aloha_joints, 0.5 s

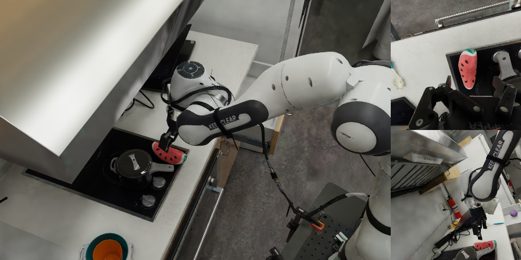R joints -1 14 6 -117 -2 143 2, 640 47 300, 20 2 -98, -8 100 0, 88. Camera 113 606 1243, 40 -51 -76, -79 -62 0
[-0.026, 0.243, 0.102, -2.040, -0.043, 2.490, 0.029, 1.00]

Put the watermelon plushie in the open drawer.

[-0.037, 0.257, 0.113, -2.019, -0.045, 2.483, 0.026, 1.00]
